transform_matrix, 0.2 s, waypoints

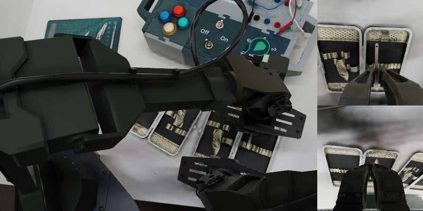R 65 -4 51, 29 1 -96, 18 98 7, 0. L 139 -67 60, -7 1 -100, -30 -95 1, 4. Camera -4 -1 712, 28 19 -94, 5 -98 -18
right matrix: -0.939 0.183 0.292 0.065 0.196 0.981 0.014 -0.004 -0.284 0.071 -0.956 0.051; gripper: 0.000
left matrix: 0.952 -0.297 -0.073 0.139 -0.297 -0.955 0.015 -0.067 -0.075 0.008 -0.997 0.060; gripper: 0.004

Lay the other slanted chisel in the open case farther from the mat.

right matrix: -0.938 0.185 0.292 0.065 0.198 0.980 0.015 -0.004 -0.283 0.072 -0.956 0.051
left matrix: 0.948 -0.310 -0.079 0.130 -0.308 -0.951 0.026 -0.082 -0.084 -0.001 -0.997 0.052; gripper: 0.000
